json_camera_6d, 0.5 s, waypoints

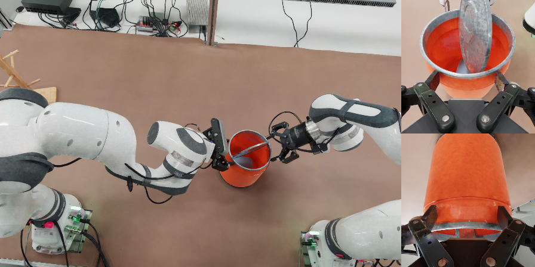R 257 62 1018, -71 41 57, 15 88 -44, 84. L 110 74 988, 70 22 68, 15 89 -44, 84. Camera 1124, 2 -45 -90
{"right": {"position": [0.257, 0.062, 1.018], "rotation": [0.683, 0.228, 0.694, 0.154, 0.884, -0.441], "gripper": 0.084}, "left": {"position": [0.110, 0.074, 0.988], "rotation": [0.698, -0.407, -0.590, 0.150, 0.888, -0.436], "gripper": 0.084}}

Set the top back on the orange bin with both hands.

{"right": {"position": [0.257, 0.060, 1.013], "rotation": [0.683, 0.232, 0.693, 0.150, 0.884, -0.443], "gripper": 0.084}, "left": {"position": [0.109, 0.075, 0.991], "rotation": [0.714, -0.410, -0.567, 0.160, 0.885, -0.437], "gripper": 0.084}}
